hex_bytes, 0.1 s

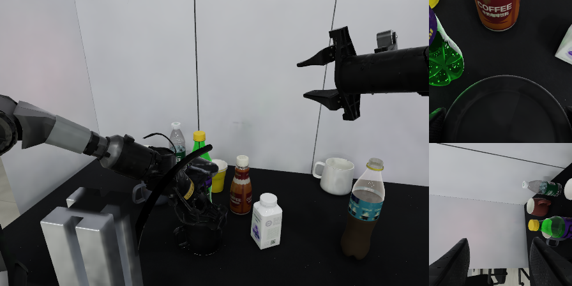R 170 103 515, -53 23 81, 30 95 -7, 49. L -21 430 554, 35 82 46, 77 2 -63, 94. Camera 512, 0 41 91, 100 0 0

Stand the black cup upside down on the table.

7FE7F87F880080080080C7FC8047FE80080080079E
